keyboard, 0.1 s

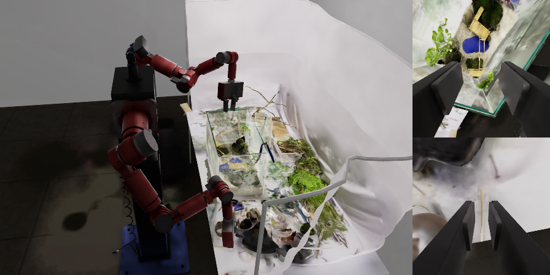R 105 1274 1048, 9 100 -2, -12 0 -99, 17. L 124 982 1709, -6 95 -29, -75 -24 -62, 44. Camera 1308, 0 56 83, 100 0 0

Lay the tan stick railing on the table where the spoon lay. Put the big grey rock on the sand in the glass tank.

R> a1 r15 x1
